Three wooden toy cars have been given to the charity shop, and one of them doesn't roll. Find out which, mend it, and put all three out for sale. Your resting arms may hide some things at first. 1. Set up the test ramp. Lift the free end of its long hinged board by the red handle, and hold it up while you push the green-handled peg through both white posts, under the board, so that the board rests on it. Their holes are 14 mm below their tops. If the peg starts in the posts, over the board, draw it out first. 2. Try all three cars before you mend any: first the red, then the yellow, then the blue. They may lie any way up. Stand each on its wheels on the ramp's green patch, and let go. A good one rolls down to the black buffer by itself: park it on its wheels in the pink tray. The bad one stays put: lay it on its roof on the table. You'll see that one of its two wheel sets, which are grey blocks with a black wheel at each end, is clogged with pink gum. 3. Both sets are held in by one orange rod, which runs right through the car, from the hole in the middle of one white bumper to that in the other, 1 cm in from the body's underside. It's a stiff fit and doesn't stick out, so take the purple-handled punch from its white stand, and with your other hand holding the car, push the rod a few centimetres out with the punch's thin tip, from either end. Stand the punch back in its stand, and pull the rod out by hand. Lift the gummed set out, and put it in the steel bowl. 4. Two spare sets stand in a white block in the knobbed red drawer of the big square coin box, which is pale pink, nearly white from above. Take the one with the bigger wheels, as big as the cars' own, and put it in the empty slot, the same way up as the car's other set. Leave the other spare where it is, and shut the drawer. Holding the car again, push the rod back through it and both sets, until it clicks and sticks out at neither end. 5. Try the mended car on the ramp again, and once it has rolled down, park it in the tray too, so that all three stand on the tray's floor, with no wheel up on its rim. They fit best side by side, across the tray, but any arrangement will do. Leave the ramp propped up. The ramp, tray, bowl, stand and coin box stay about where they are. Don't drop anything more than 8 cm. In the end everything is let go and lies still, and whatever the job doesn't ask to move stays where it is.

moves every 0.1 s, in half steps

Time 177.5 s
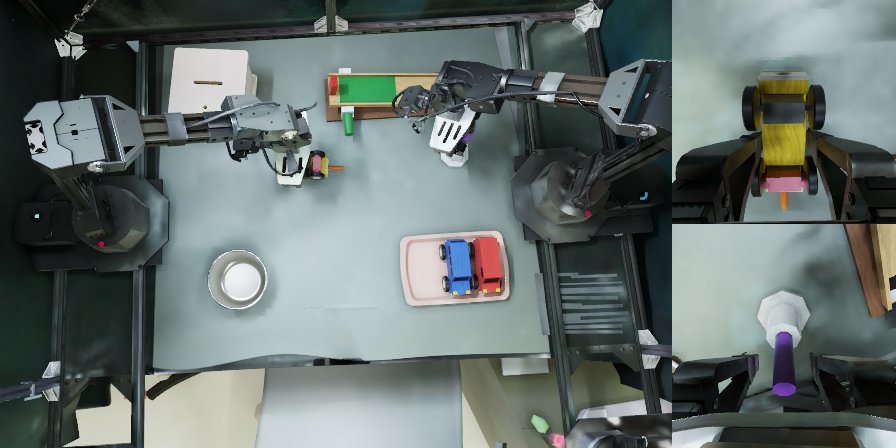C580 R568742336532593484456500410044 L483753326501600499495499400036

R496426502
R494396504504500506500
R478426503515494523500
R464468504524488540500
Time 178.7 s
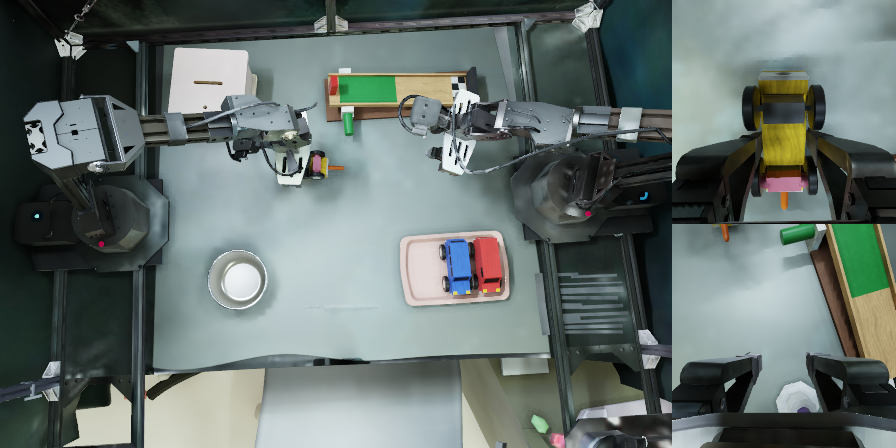C580 R546736334458589516478507403038 L483753326501600499495499400036

R415530477514478561495
R412532472510476561495
R406538468506476561495
R402538466502476560500
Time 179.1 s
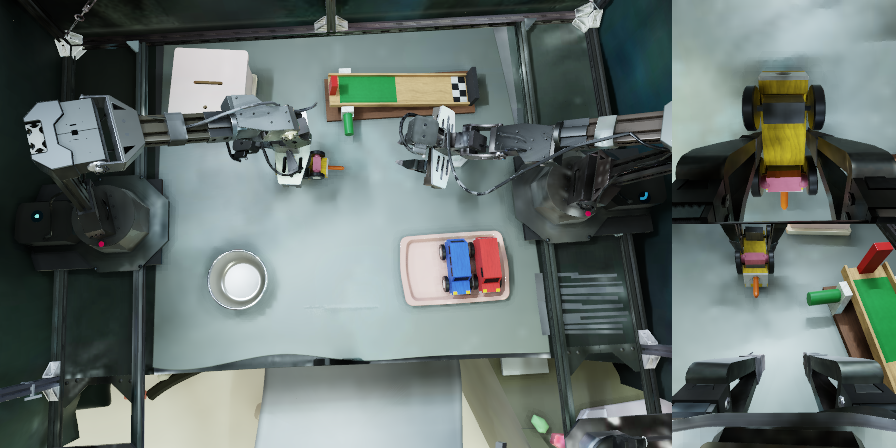C580 R530742330427567514488508401032 L483753326501600499495499400036

R400538466498480560500
R402538466492482562500
R409536476491488550500
R415530487492492540500
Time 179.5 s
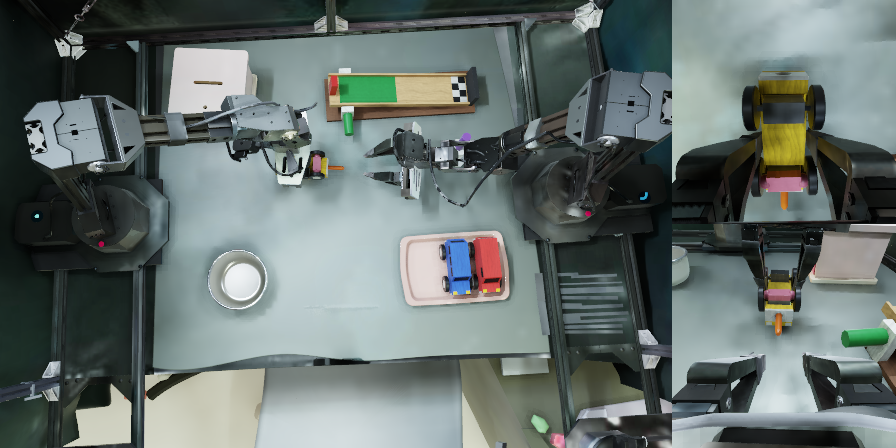C580 R514750327409541505495503400032 L483753326501600499495499400036

R432520494495496524500
R450510495497498512500
R472504494
R486500493
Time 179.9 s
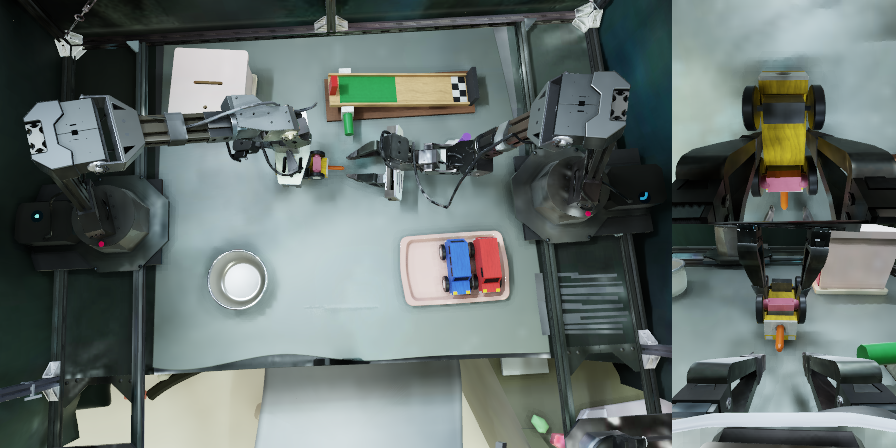C580 R506752327406535504496501400032 L483753326501600499495499400036

R492496494
R494496496
R494496494
R496496494
R496496494
R496496494
R496496494
R496496494
R496496496
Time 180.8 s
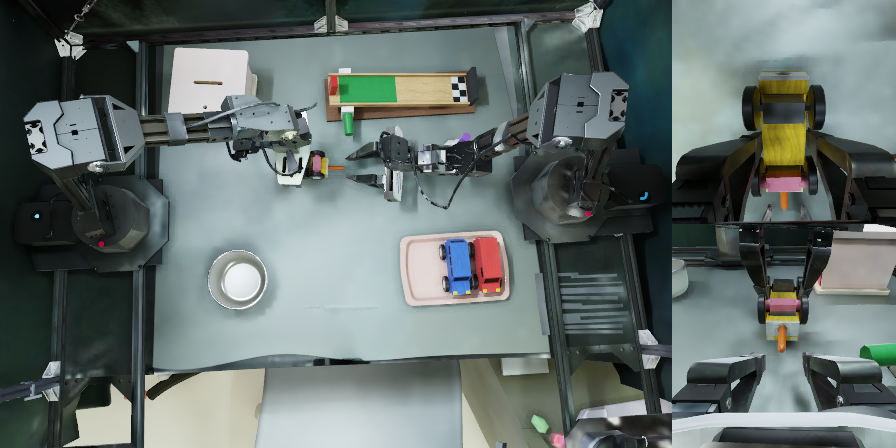C580 R506752326406535504497501400032 L483753326501600499495499400036

R496498498
hold
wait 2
R490498499
R484498501
